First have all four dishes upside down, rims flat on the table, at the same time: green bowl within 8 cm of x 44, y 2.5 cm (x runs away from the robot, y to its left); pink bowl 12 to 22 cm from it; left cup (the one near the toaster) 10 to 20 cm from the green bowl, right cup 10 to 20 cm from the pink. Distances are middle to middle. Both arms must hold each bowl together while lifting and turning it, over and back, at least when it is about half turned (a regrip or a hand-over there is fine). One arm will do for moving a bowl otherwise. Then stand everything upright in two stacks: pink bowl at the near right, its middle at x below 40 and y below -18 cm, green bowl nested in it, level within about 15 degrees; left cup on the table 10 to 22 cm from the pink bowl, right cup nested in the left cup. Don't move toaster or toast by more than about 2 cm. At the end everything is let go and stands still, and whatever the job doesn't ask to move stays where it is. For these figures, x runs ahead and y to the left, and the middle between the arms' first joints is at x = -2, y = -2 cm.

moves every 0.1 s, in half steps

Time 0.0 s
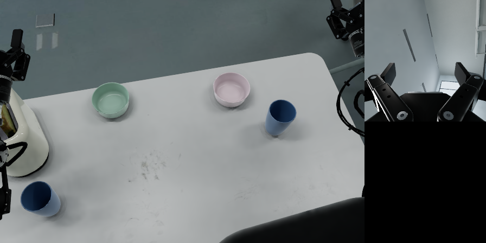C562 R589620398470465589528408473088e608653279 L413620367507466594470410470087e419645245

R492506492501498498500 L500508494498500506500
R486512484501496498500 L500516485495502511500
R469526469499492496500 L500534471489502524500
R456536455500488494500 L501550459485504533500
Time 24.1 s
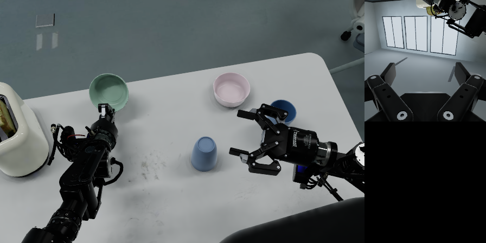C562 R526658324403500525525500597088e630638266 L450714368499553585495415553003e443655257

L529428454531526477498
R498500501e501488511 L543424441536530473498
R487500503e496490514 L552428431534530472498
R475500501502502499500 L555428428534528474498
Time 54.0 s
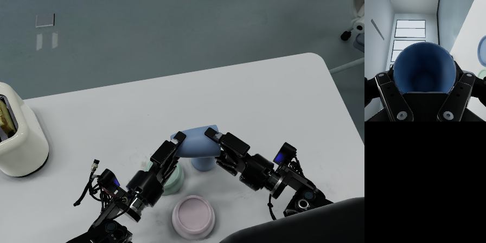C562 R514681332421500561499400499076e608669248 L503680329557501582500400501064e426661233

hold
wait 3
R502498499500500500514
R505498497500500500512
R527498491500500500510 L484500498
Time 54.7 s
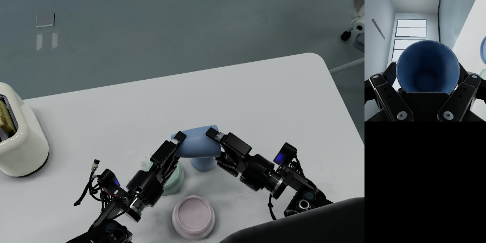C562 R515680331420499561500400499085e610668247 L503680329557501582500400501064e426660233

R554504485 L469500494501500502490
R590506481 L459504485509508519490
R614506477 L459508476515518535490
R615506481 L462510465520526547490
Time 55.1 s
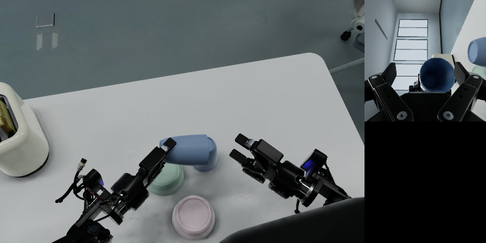C562 R533679327420498561501400499086e620661241 L496682325564506577517402493064e419654231

R603498486 L464514457524530556490
R570496492 L466518449524532558490
R547502496 L467516446524532556490
R523504500 L471520440524532556490
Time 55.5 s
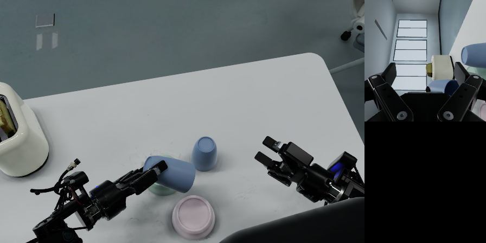C562 R545677325421499561500400499086e627654237 L489687315574523563552420468064e411642230

R510506503 L471522438523534554490
R504506501 L471524438523534554490
R504506501e492508490 L471524440522534556490
R505506503e491510489 L474526443523534554490
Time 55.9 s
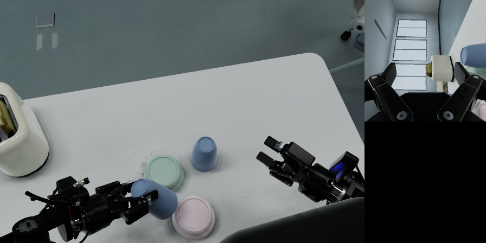C562 R546677325420499561500400499086e627654237 L483694302574545550567453442064e406631227

R503506503 L475526446523536554490
R503506503 L478528451523536554490
R504508501 L483528456525538554490
R504506501 L491536471518528540490
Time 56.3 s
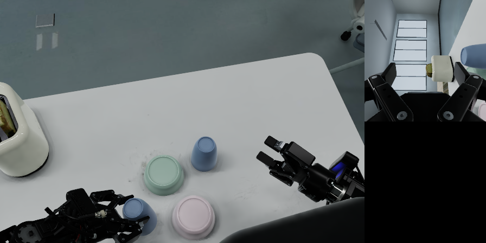C562 R546677325421499561500400499086e626655236 L478702293564565541561491421064e404624227

R504506501 L498544483512518524490
R503506503 L503544490505510512490
R503506503 L503536495
R503506503e492508492 L503522497
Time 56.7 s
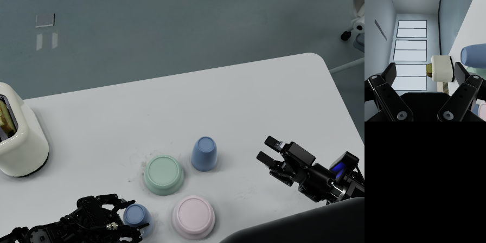C562 R546677325420499561500400499086e626655236 L477709291561569540556499417064e405627229

R504506501e492508492 L503516495
R504508501 L503506497
R504508501 L503502497
R501506502
R503506503
R503506503
R504506501
R504506501
R503506503
R503506503
R503506503
R504506501
R504506501
R503506503
R501506502
R501506502
R503506503
R503506503
R503506503
R504504501
R502504501
R501504502
R501506502
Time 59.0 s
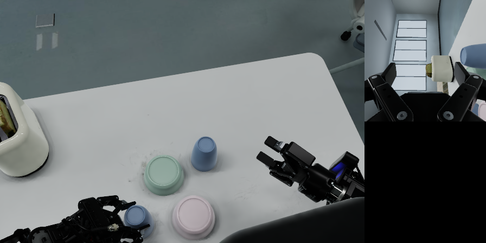C562 R546677325421499561500400499086e625656235 L478710291561568540556499417064e406628229

R504506501
R502504501
hold
L498500499500500500524
L498498499500500500524
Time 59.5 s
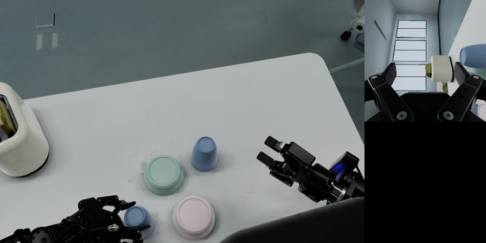C562 R546677325421499561500400499086e625656235 L478711291561568540556498417074e405627228

L486484492500500500520
L474468489
L459442483
L450422478
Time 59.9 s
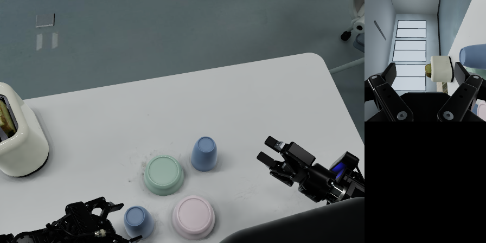C562 R546678325421500561500400499086e625656235 L473703286562569538555497417087e404622225

L491430525504496499500
L539446571505492497500
L580470596508494494500
L591492599507496496500
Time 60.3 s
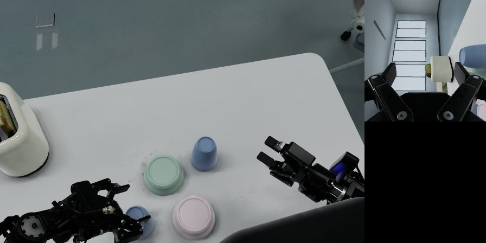C562 R546678325421500561500400499086e625656235 L481696298561567542559497420087e406623230

L595504600505494497500
L597504601505494497500
L597506601505494497500
L595508600506492500500
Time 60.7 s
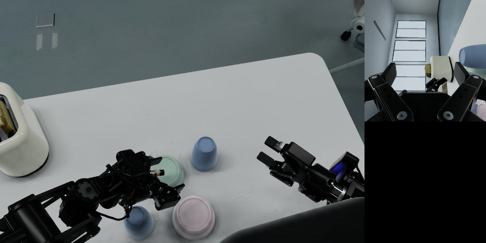C562 R546678325421500561500400499086e625656235 L500699317560565547563498423087e417634248

L582506586506492500500
L571504573504494499500
L547500556502494501500
L531496539
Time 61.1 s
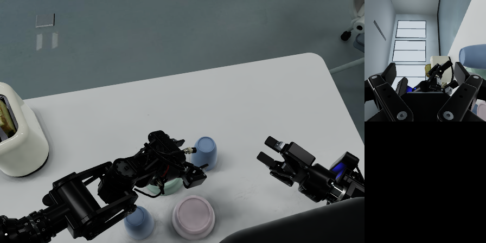C562 R546678325421500561500400499086e625656235 L512701329558565550566499425087e429639259

L513496522
L503496513e506508500
L498494508
L497496505
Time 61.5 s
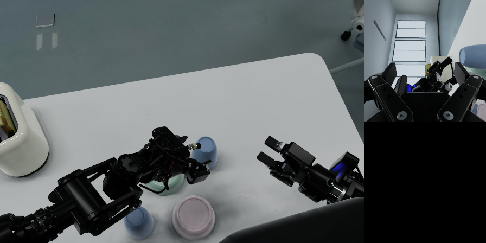C562 R546678325421500561500400499086e625656235 L513700331557565550566500425087e431640260

L497498505
L498496506
L497496505
L497496505
L497496505
L498496506
L498496506
L497498503
L497498503
L497498503
L497498503
L499498504
L499498504
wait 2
L502508507
L506516510
L516532517
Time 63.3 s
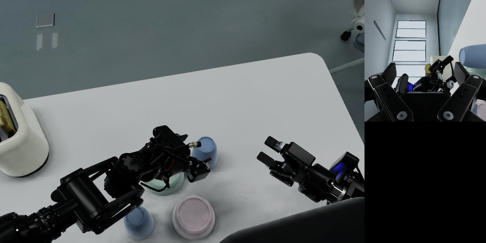C562 R546678325421500561500400499086e625656235 L514702333557564551567500425087e433642261

L525546521
L525544521
L524534519
L521524516
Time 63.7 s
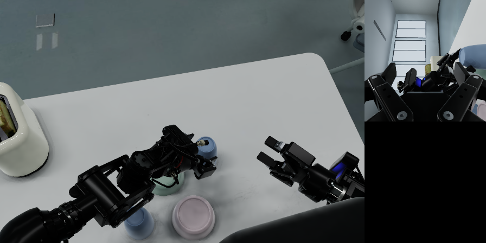C562 R546678325421500561500400499086e625656235 L519710337557564551567499425087e440645264

L516518510
L509508505
L504502501
hold
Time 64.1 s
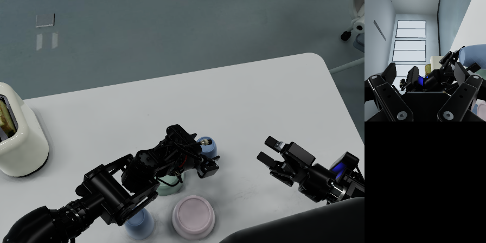C562 R546678325421500561500400499086e625656235 L520711338557564551567499425087e443646264

hold
hold
L500502500502498501460
L500500500500498500460
L502500499500500500460
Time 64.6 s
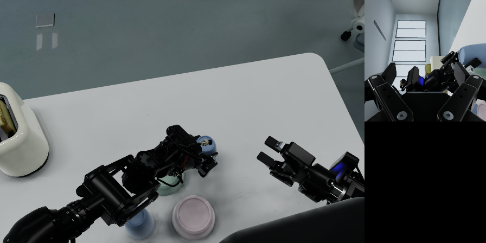C562 R546678325421500561500400499086e625656235 L520711338557564552567500426065e443646264

L502500499500500500460
L502500499500500500460
L501500498500500500460
L501498498
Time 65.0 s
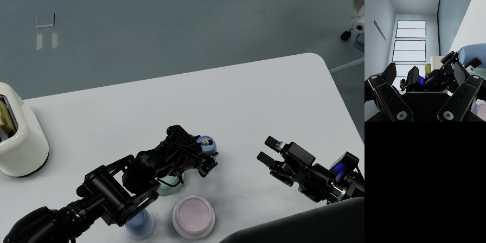C562 R546678325421500561500400499086e625656235 L520711338557564552567500426065e443646264

L501496498
L501476496499500498490
L500456494497498495490
L495448495492488475490
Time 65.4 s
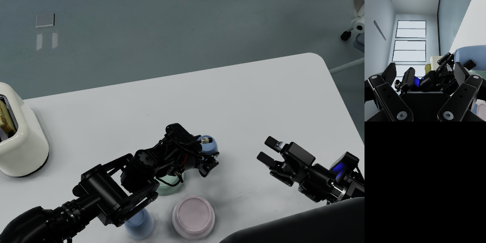C562 R546678325421500561500400499086e625656235 L521706337559563551569495427065e440645263

L489454493485478457490
L474466489477472446490
L471468486474470441490
L464468486475468439490
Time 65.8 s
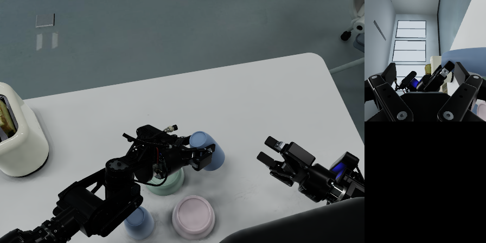C562 R546678325421500561500400499086e625656235 L516697335570546555572457445065e433651254

L463468484475468439490
R496500499e491508494 L459468483477468440490
R494500498e490510491 L457468482477470440490
R477498494 L455468482475470439490
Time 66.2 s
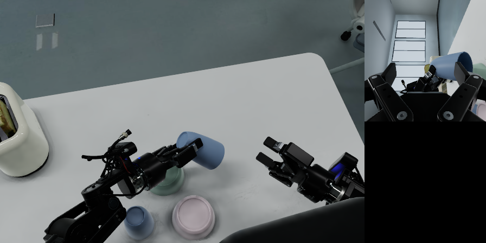C562 R545678325421500561499400499086e623658234 L508690332572524565553420471065e428658241

R461502490499502502500 L455468484477470440490
R437502481499504502500 L457468482479470440490
R421504477499506502500 L457470482477470440490
R402502478501508504500 L465474484481476449490
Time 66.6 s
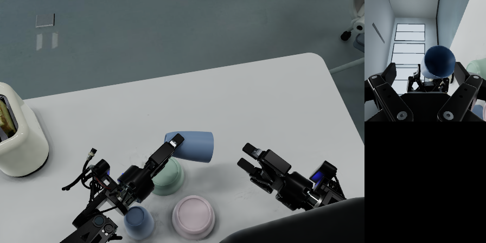C562 R532680321424501565499400499086e616664232 L500683330563507577518402494065e428664228

R393504481499510502500 L471478486486480459490
R399496512499506504500 L482482489491486473490
R414490543 L489488493494492484490
R437492549 L497494497498498491490
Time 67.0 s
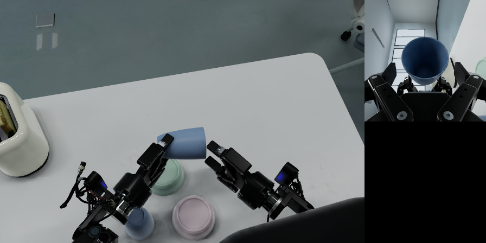C562 R514681325426500568500400500086e604672235 L496680328557501582501400501065e429666222

R452492539
R470496527
R478496521e496500538
R489498511e505496528
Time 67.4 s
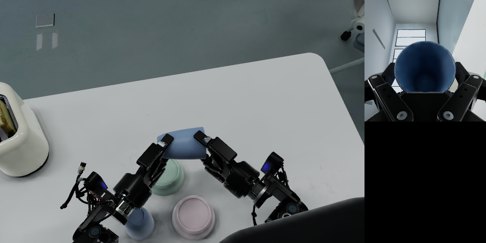C562 R507681330426500568500400501086e599674242 L496680328557500582500400501065e430666222

R495496503
hold
hold
hold
R500498500501500498460
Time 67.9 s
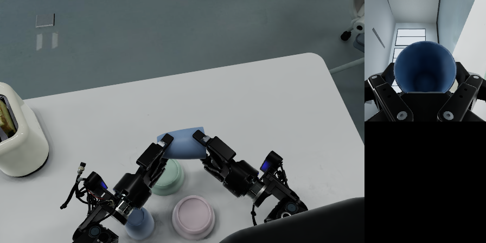C562 R507680330426500568500400500081e599674243 L496680328557500582500400500065e430666222

R500498500501500498460
R500498500502500501460
R500498500502500501460
R500498500500500500460
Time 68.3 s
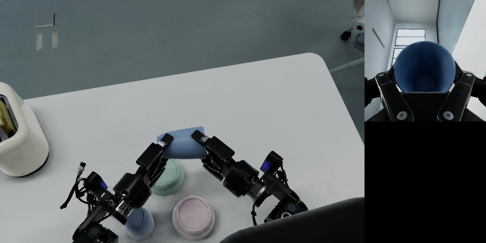C562 R507680330426500568500400500076e599674243 L496680328557500582500400500065e430666222

hold
hold
hold
hold
L496500499499500502523
